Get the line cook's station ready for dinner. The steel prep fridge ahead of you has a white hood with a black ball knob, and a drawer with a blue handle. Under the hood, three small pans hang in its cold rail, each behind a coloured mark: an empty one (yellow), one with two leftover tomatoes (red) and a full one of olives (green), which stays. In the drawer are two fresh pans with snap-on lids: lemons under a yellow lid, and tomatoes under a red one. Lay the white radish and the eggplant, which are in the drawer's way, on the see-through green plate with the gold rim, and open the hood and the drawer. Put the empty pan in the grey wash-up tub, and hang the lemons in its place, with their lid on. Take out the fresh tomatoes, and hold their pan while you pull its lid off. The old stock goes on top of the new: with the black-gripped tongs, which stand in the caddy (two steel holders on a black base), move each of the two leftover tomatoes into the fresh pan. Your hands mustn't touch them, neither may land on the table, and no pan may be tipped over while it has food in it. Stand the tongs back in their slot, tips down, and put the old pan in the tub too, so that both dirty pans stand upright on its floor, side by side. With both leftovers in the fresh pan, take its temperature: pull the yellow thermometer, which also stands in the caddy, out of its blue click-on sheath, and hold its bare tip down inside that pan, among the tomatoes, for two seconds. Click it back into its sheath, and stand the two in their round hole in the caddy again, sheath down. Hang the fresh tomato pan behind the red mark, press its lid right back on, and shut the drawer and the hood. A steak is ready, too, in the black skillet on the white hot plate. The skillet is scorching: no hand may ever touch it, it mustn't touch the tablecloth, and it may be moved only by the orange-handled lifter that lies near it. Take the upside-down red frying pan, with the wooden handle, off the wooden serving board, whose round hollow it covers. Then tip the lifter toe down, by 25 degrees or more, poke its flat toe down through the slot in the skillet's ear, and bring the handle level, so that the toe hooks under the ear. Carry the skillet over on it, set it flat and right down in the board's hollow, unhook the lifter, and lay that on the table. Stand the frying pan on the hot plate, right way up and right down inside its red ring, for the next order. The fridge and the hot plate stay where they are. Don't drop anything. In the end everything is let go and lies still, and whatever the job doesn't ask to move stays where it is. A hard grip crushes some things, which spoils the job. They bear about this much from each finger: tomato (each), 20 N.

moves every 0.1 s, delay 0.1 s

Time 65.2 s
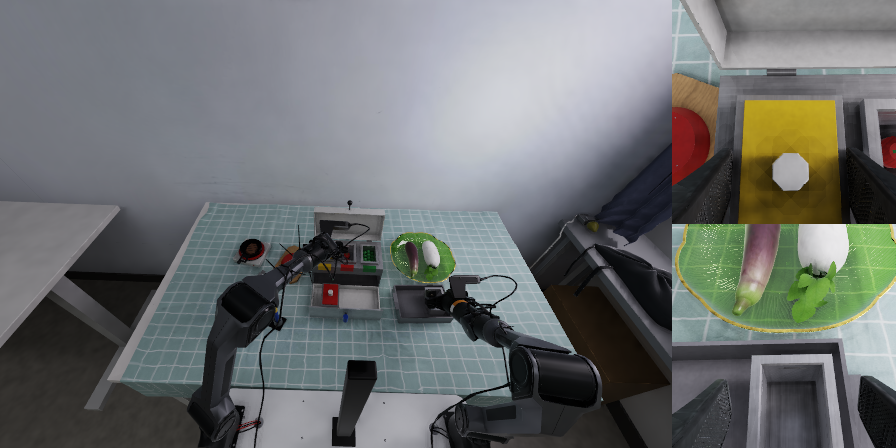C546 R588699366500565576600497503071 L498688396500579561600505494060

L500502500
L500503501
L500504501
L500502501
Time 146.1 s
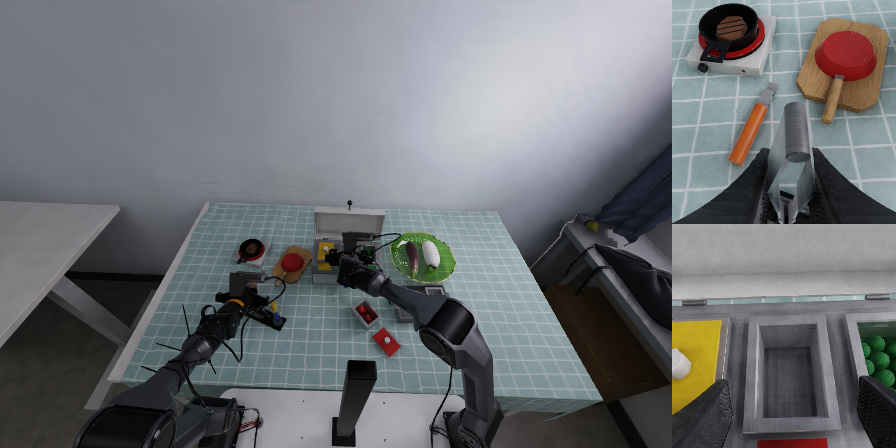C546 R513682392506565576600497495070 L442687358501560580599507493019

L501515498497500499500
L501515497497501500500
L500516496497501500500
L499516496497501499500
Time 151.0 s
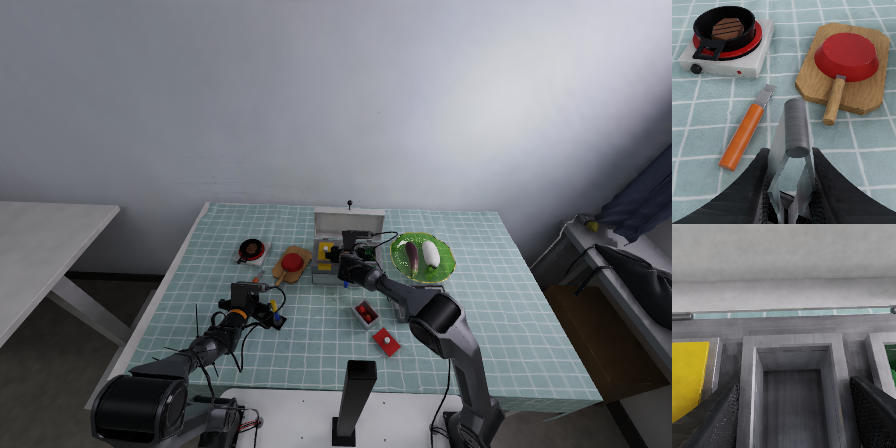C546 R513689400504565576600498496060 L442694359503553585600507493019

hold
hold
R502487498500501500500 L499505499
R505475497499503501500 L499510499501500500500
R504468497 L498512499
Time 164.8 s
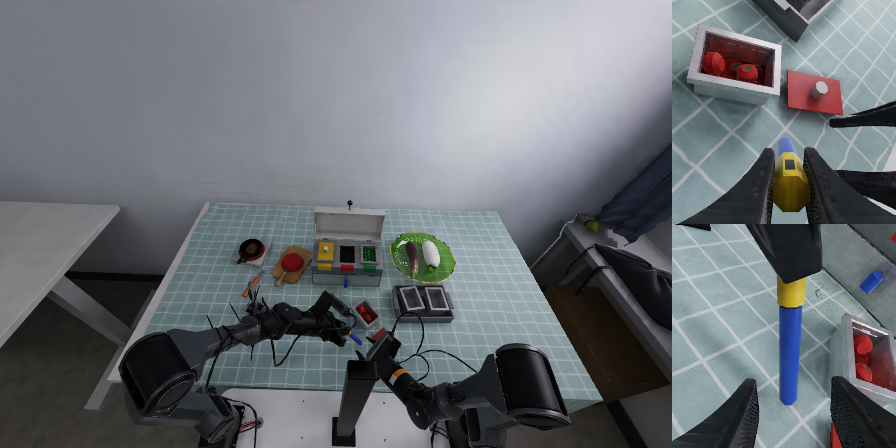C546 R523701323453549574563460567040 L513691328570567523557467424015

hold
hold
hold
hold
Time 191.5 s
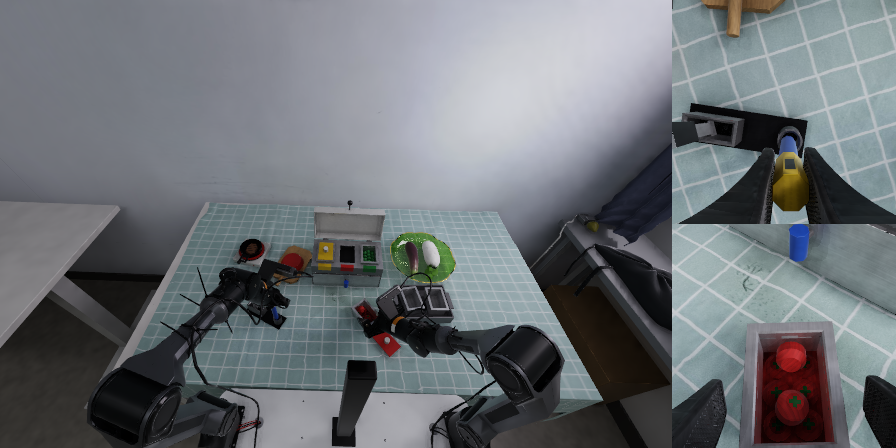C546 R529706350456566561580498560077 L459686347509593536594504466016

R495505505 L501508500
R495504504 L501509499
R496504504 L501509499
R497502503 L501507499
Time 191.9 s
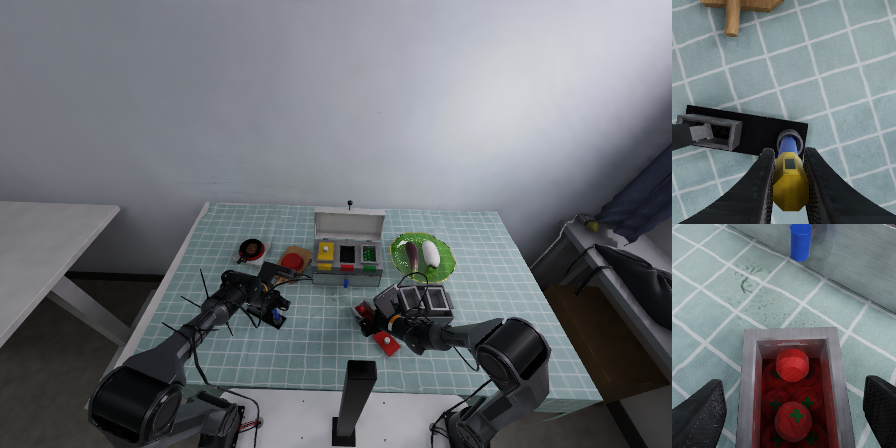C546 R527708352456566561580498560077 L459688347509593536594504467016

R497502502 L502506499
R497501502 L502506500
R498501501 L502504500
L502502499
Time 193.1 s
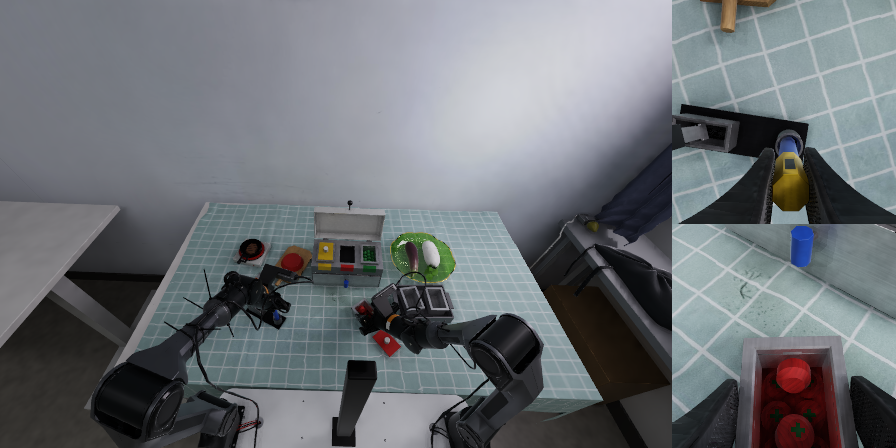C546 R526709353455565562580498560060 L459690347509593536594504466016

R501501499499500500487
R500501499500500500494
R501501499500500500494
R501501499499500500494
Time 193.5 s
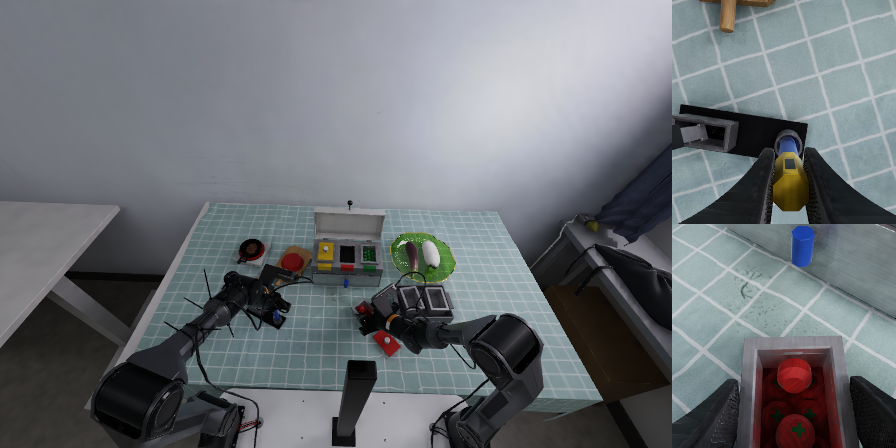C546 R526709353455565562580498560060 L459690347510593536594503466016

R500501499499500500504
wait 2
L500500500500500500524
L500500500500500500524
L500500500500500500516
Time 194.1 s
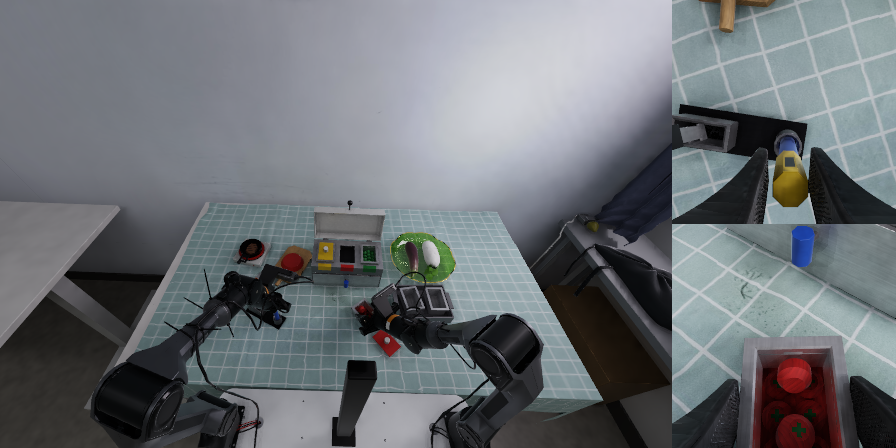C546 R526709353455565562580498560060 L459690347510593536594503466037

hold
hold
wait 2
R501483499 L497482493
R502466498 L494463486
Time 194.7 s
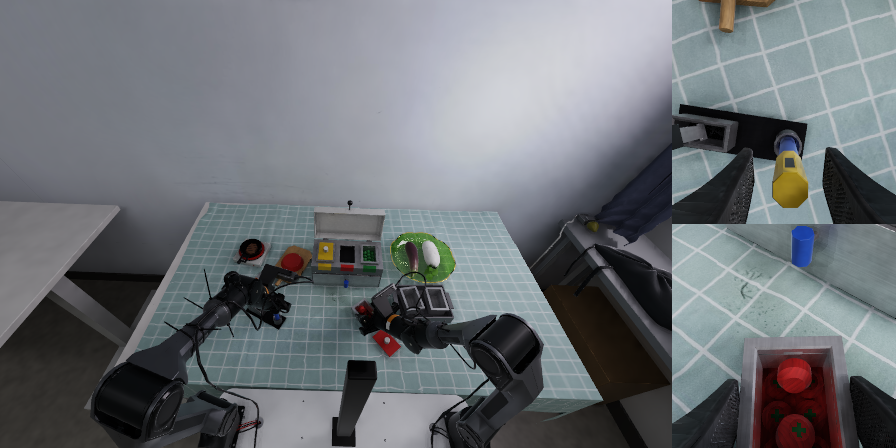C546 R527708352456566561580498560060 L459690346510593536594503466038

R499456506499503502500 L494453488502496499500
R493448518500506507500 L494452494503492499500
R490445523501508509500 L484465502504488499500
R491444522501509509500 L475475507504486500500
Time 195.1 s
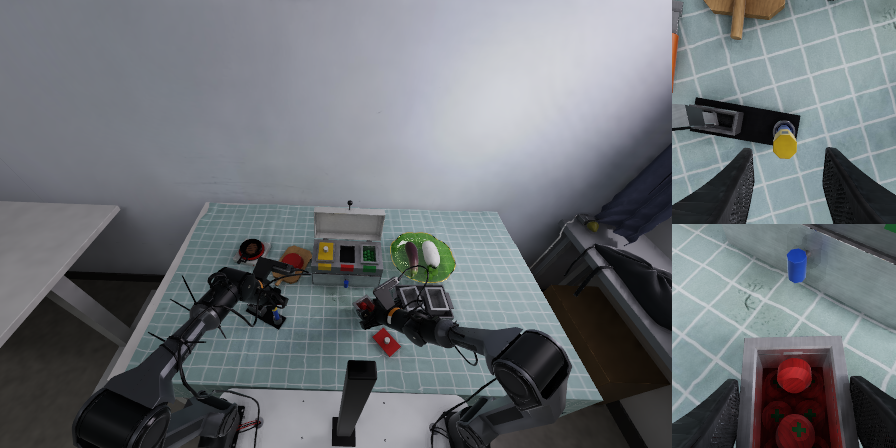C546 R526697354457568559583504555060 L458675344510591539596502471038

R493456517502506506500 L477486506503489501500
R492457517501507505500 L473493508503490501500
R490454519500508505500 L468497511504491501500
R491458517501507505500 L472498510504493501500
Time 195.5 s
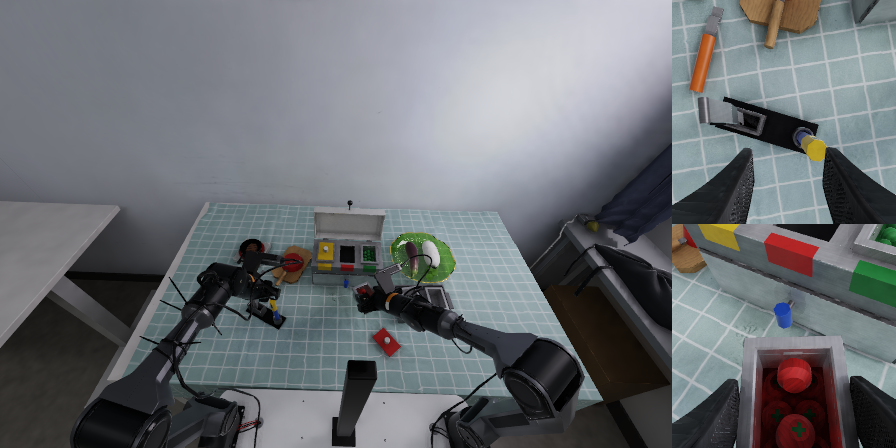C546 R525687360462569561589508546060 L450673347505590543599503483038

R489458521501508504500 L472498512504493500500
R487459525500509502500 L470499513504492500500
R489466522501508502500 L475500510503494500500
R488473526500509500500 L486506510502497500500
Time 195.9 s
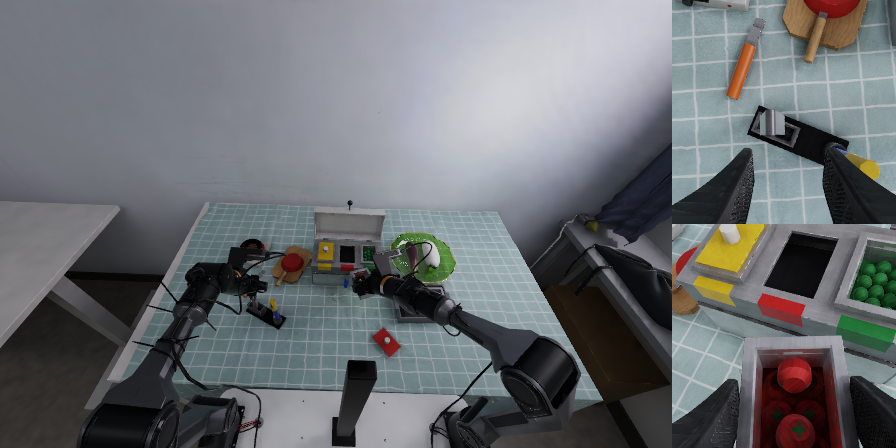C546 R523677367467570564593512535060 L442673351501588547600503491038

R486477532499511498500 L495512509
R487480527500508498500 L498511507
R487483529501509497500 L498507504
R485486534502510495500 L498503502
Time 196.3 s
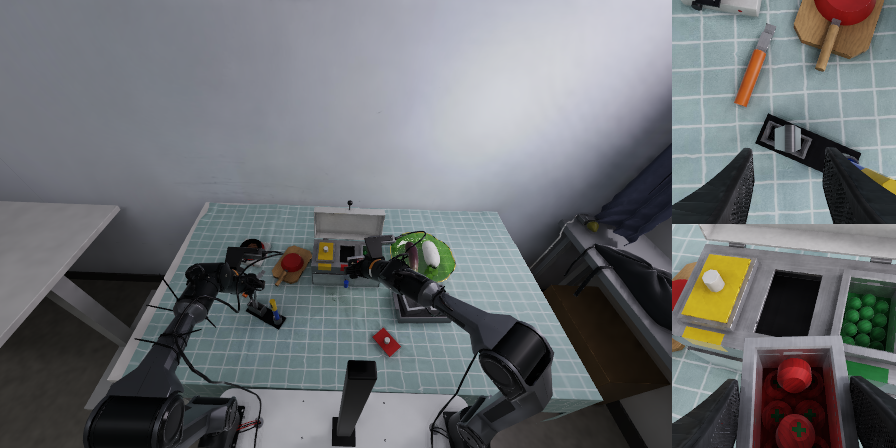C546 R520674376478573565597509523060 L441675353501588547600503491038

R487487528503508496500 L498502501
R487488530504509494500 L498502501
R487489532505510493500 L498502501
R488488528505508494500 L498501501
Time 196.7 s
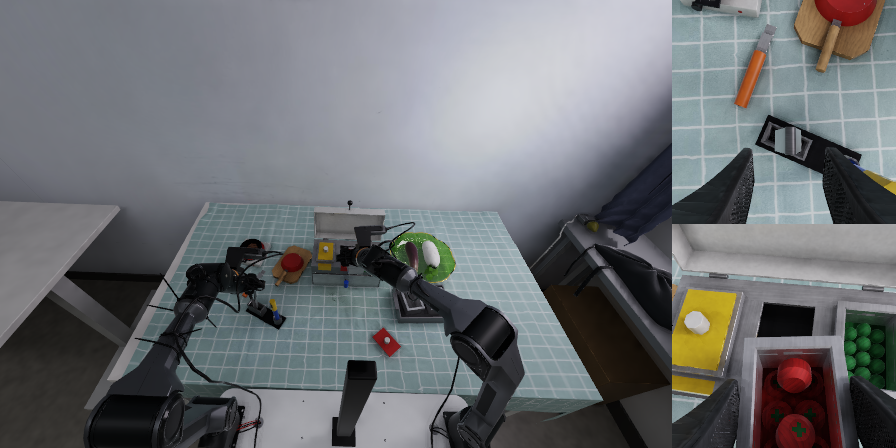C546 R516674387492574567599501511060 L441676354501588548600503491038

R490490525506507494500
R492491522506506495500
R492491520506506495500
R493491517505505496500
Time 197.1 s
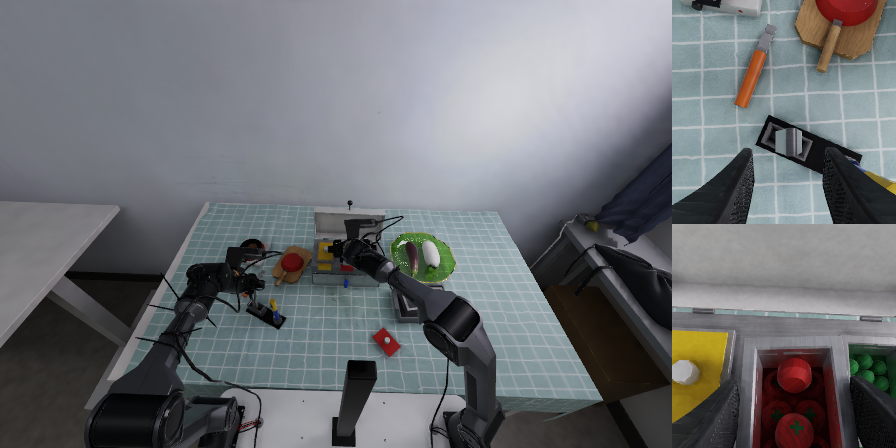C546 R514676395504572569600493502060 L441676354501588547600503492038

R494490514504504496500
R496488510504502497500
R497490506503500499500
R498493504503499500500
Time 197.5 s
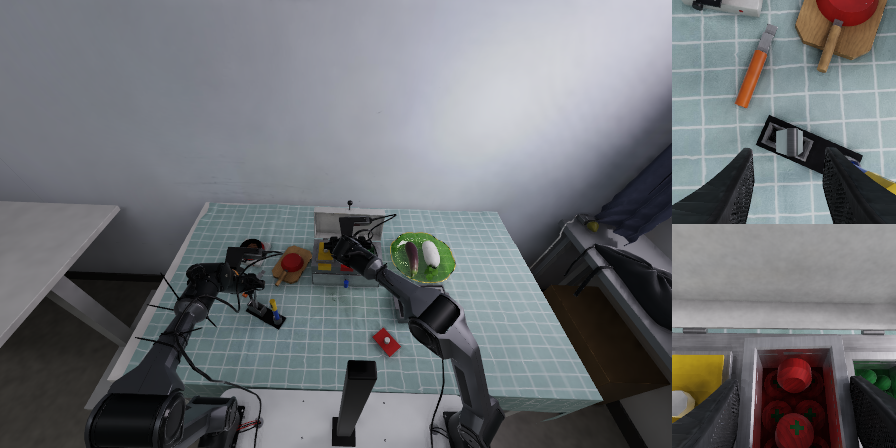C546 R513677398510571570599489497060 L441676354501588547600503492038

R498495503503499500500
R497496502503498500500
R497496502503498500500
R496495502503497500500
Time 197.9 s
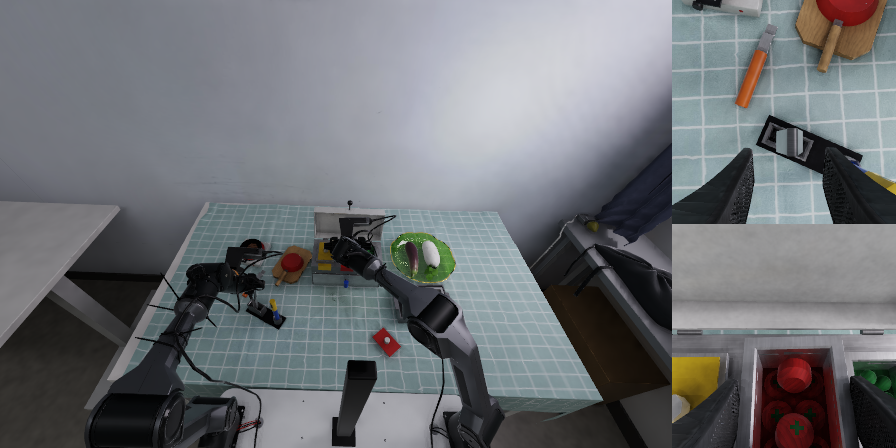C546 R514678399511571570599489496060 L441676354501588547600503492038

R496493502503497501500
R496491501503497501500
R496490501502498500500
R497489501503498500500
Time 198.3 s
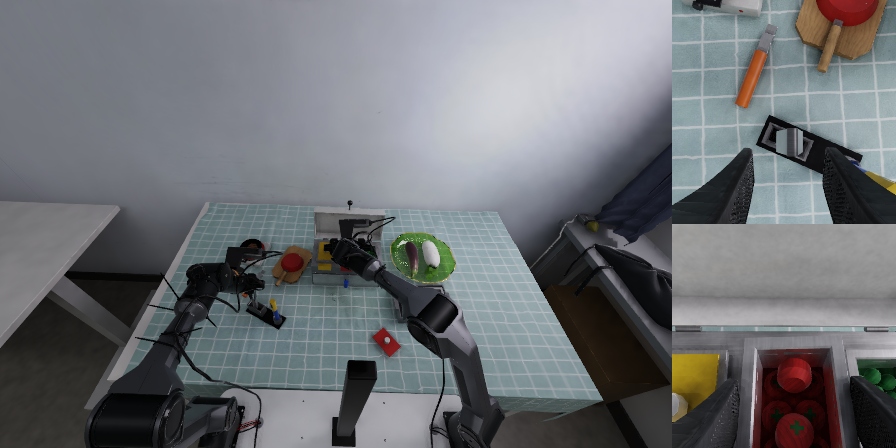C546 R514680399510571570599489496060 L441676354501588547600503492038

R497488502503498500500
R497489501502498500500
R498491501
R498492501
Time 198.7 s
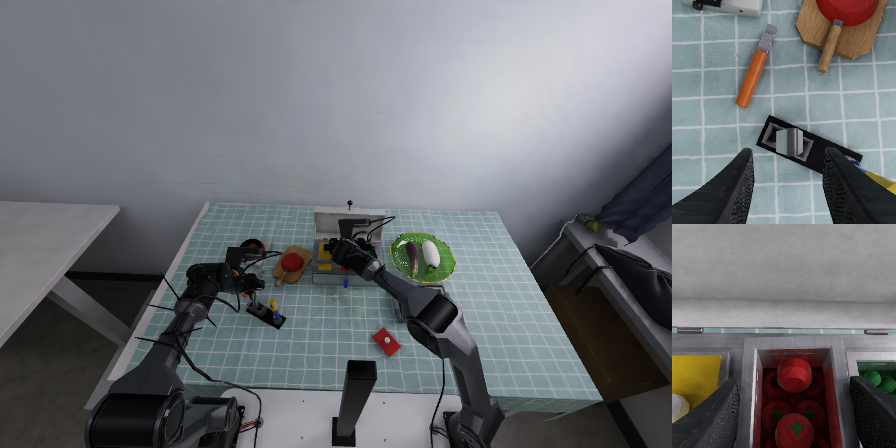C546 R513679399510570571599489497060 L441676354501588547600503492038

R499493500
R499495500
R499496500
R499498500
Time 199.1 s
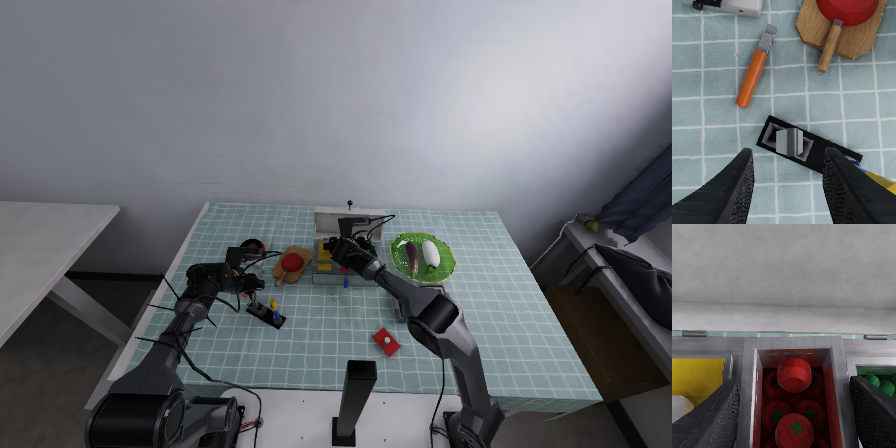C546 R513677399509569572599489498060 L441676354501588547600503492038

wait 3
R500503500
R500505500
R500508500
R500511500
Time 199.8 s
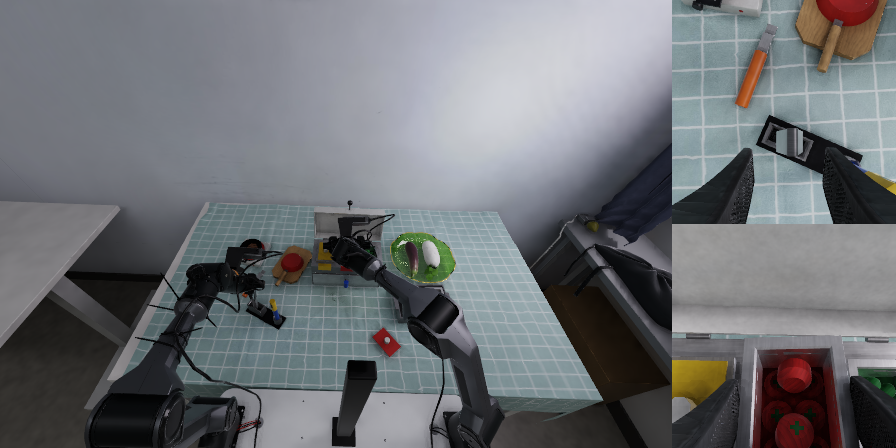C546 R512677399508569572599489498060 L441676354501588547600503492038

R501511500
R501512500
R500513500
R499515500
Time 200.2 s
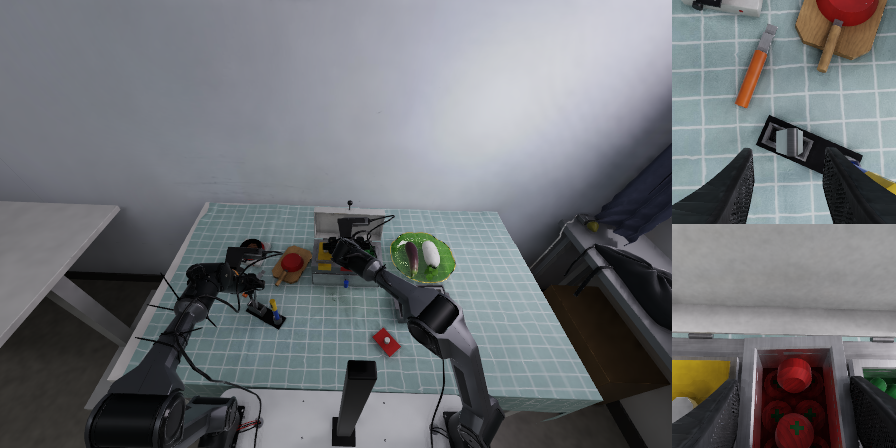C546 R512678400508568572600490498060 L441676354501588547600503492038

R498516501
R498517501
R501519501499501500500
R503518501
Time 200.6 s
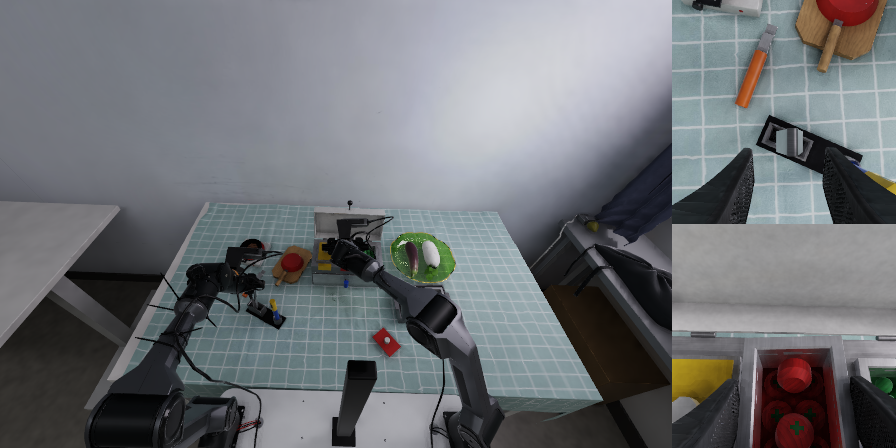C546 R511679400508568573600491498060 L441676354501588547600503492038

R505519501499502502500
R506520499
R507521498499502502500
R508523498500501502500
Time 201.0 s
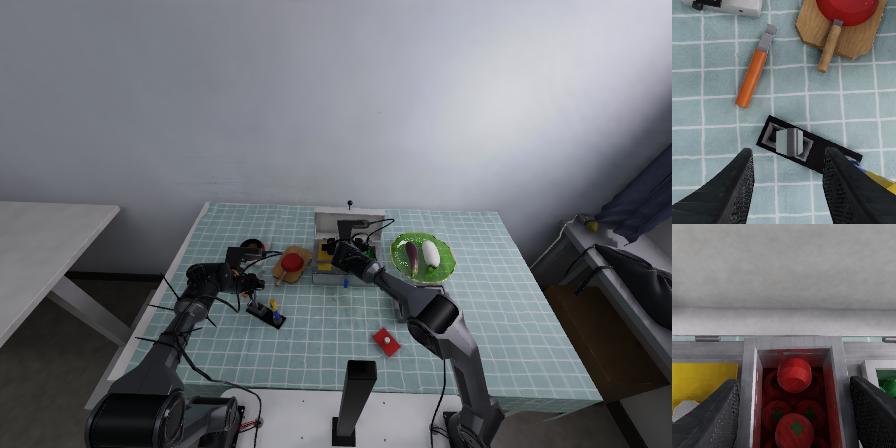C546 R511679400505566575600494498060 L441676354501588547600503492038

R509526498500501503500
R508525499
R508527499497502500500
R507529499496502498500
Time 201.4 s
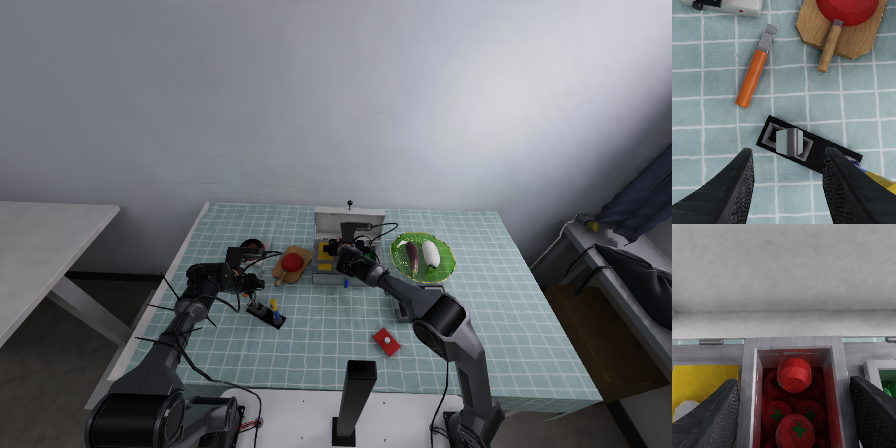C546 R511679400501563578600500499060 L441676354501588547600503492038

R508532499495502498500
R508534499495502497500
R508533498495502497500
R508533498495502496500
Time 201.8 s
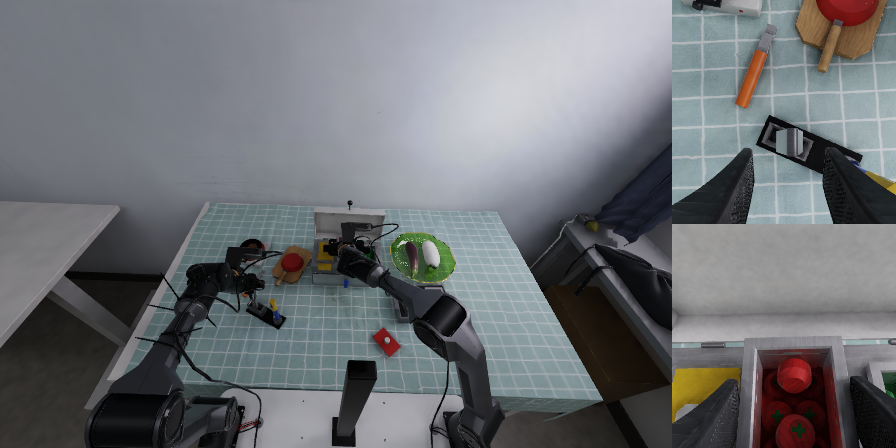C546 R511679401501562578600501499060 L441676354501588547600503492038

R508533498494502496500
R508533497494502496500
R508533497494502496500
R508533497494502496500
R500500500500500500500
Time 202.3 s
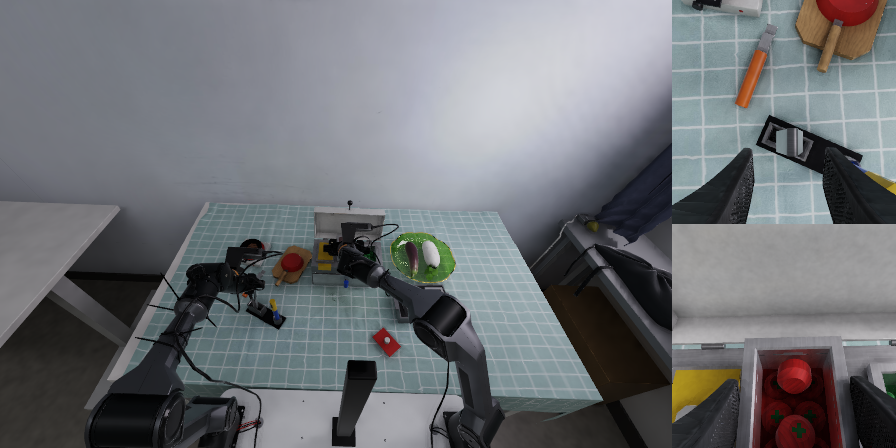C546 R511679401500562579600501499060 L441676354501588547600503492038

hold
R501504500
R501504500
R502489499500501501500 L501509504
R503475499500502502500 L502516509
R503474499 L502516508
R504482500497502497500 L502514506
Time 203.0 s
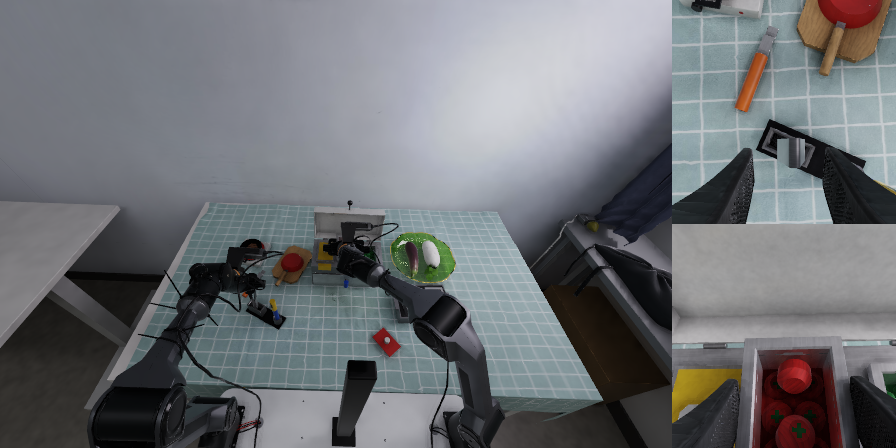C546 R511677401501563578600501498060 L440679356501588547600503492038

R505493500494501492500 L503513505
R507496499491501490500 L503510504
R508498498489502489500 L503508503
R506505497492502492500 L503505501
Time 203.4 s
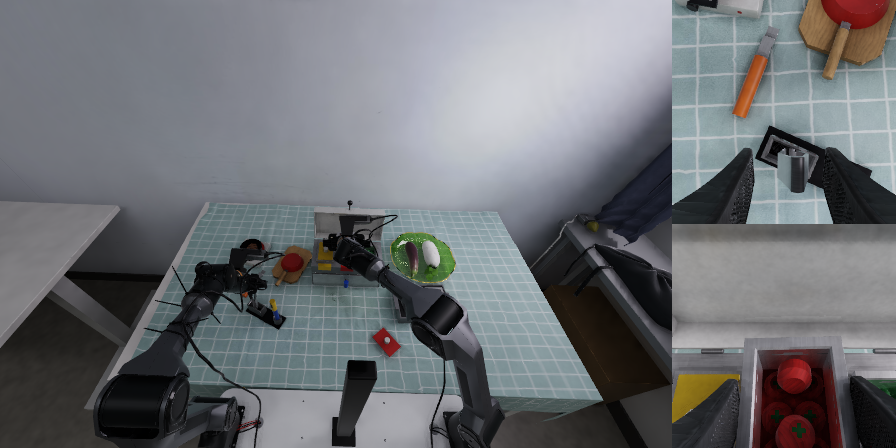C546 R512675400507568573600492498060 L441682358501588548600504492038

R504510497496501496500 L503504499
R502511498 L503503499
R500508498 L503503499
R500503500 L503502499
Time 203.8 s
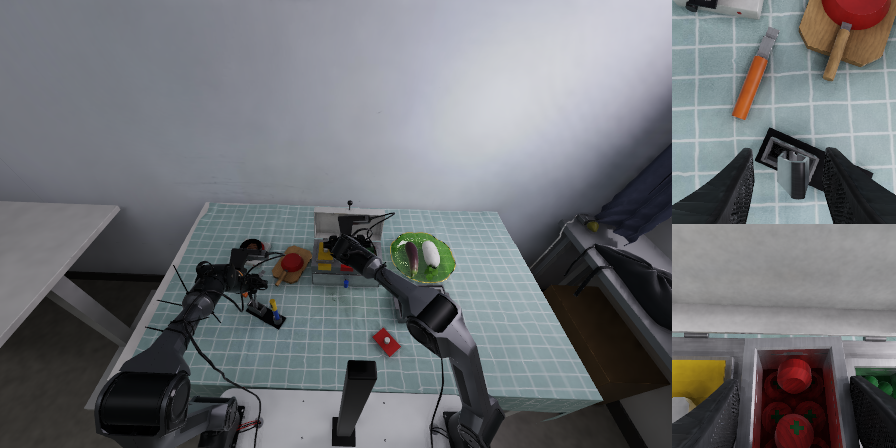C546 R513677399510571570599489498060 L441682358501588548600504492038

L503502498499501500494
L502502498499501500494
L501501499499500500487
L501501499499500500487
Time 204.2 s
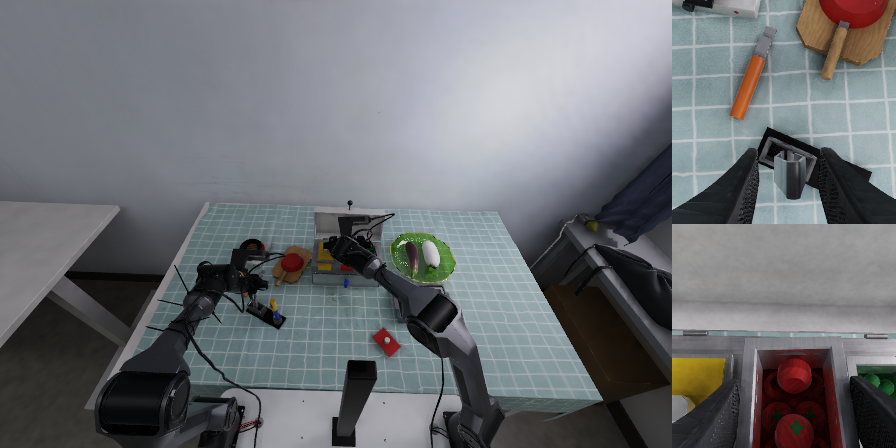C546 R513677399509571570599489498060 L441683358501588547600504491027

L501501499500500500487
L500500499500500500488
L499500499500500500490
L499499500500500500492
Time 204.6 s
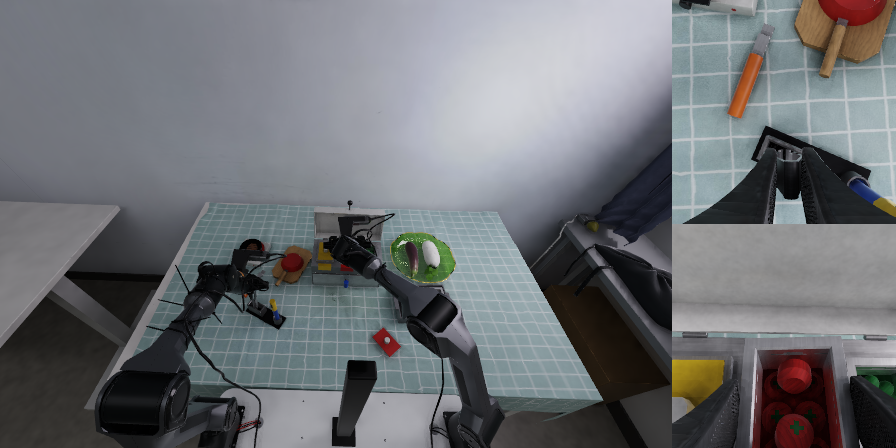C546 R513677399510570570599489498060 L441683357501588547600503491013

L499499500500500500495
L499499500500500500495
hold
hold
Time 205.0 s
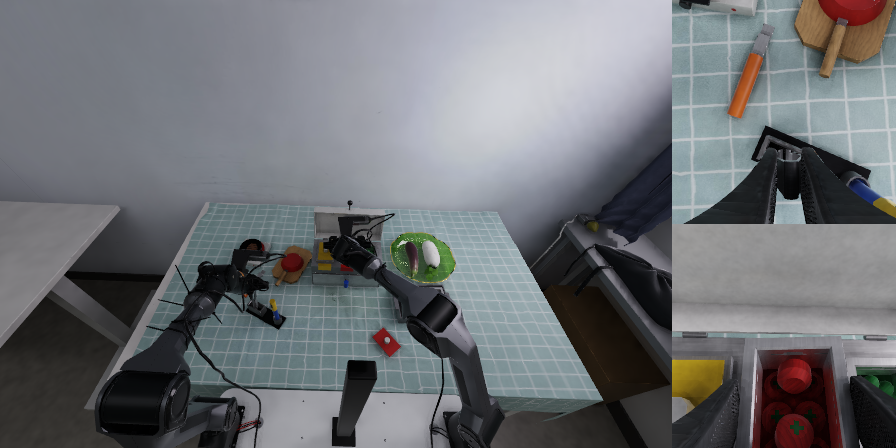C546 R513677399510570570599489498060 L441683357501588547600503491013

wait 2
L500501499
L500503497498500500490
L500503497498505500490
L500504497498511500490
L500505497498516500490
L500506497498518501490
